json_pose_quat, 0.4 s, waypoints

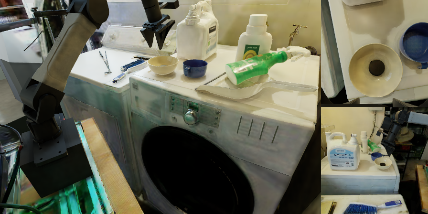R 452 197 129, 32 7 -94, 22 -98 1, 59. Camera 79 -493 329, 41 74 -54, 86 -51 -5
{"arm": {"position": [0.452, 0.197, 0.129], "rotation": [0.015, -0.980, -0.110, -0.166], "gripper": 0.059}}

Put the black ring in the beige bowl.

{"arm": {"position": [0.453, 0.197, 0.131], "rotation": [0.017, -0.979, -0.112, -0.169], "gripper": 0.060}}
